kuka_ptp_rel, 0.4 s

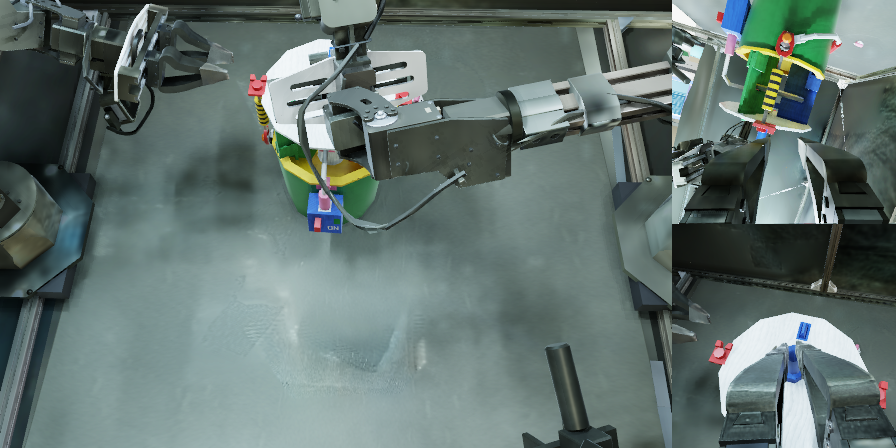R joints 12 19 -15 -61 85 92, 90 27 294, 84 23 -49, 26 -96 0, 5. L joints 58 -21 60 85 -60 109, 130 159 229, -8 -96 -25, 96 -1 -28, 26. Camera -374 3 836, 44 2 -90, 3 -100 -1

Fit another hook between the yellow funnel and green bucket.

R: PTP_REL {A1 -0.02, A2 0.20, A3 -0.30, A4 0.01, A5 0.03, A6 -0.10}
R: GRIP(3.4)
L: PTP_REL {A1 -8.03, A2 -9.79, A3 5.28, A4 -11.22, A5 14.48, A6 -10.57}
L: GRIP(26.8)
